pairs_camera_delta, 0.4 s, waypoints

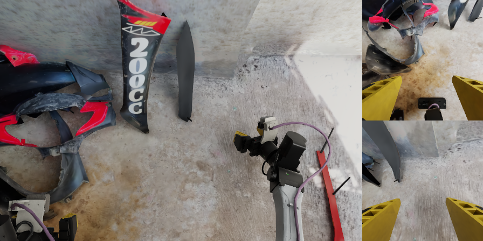R 233 39 914, -39 -54 74, 92 -17 36, 83. L -328 242 662, -3 -23 97, 100 2 4, 94. Camera 1026, 5 -24 -97

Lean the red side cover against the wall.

R: position x=+103 y=+133 z=-5 rotation rx=-19.3 ry=+4.4 rz=+0.2 grip=-1
